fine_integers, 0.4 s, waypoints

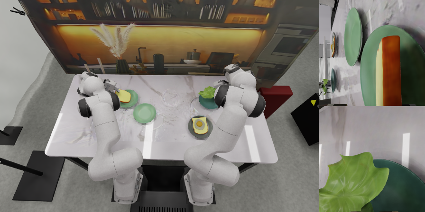R 621 -414 89, 11 60 -79, 4 -80 -60, 8. L 618 370 76, -21 -86 -47, 11 45 -88, 40. Camera -199 -8 1183, 53 3 -85, 2 -100 -2
62148,-41418,8946,-24894,-73,-1566,789,61815,36993,7561,-3110,-25706,15482,3958

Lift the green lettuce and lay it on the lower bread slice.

62151,-41430,8931,-24904,-89,-1552,596,61821,36993,7570,-3107,-25710,15451,1410
